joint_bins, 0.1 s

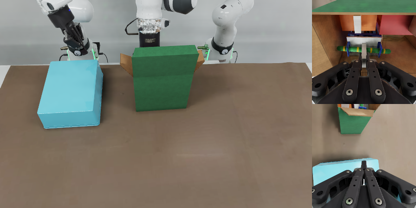R joints -15 -49 19 -147 39 113 -100, 376 -263 301, 27 38 -88, 96 -6 27, 1. L joints 34 -30 -80 -118 -20 126 142, 412 -16 219, 32 1 -95, -6 100 -1, 11. Camera 1052 -30 889, -59 4 -81, 4 100 2

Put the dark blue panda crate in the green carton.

128 128 128 128 128 128 128 0 129 128 126 127 127 130 128 1
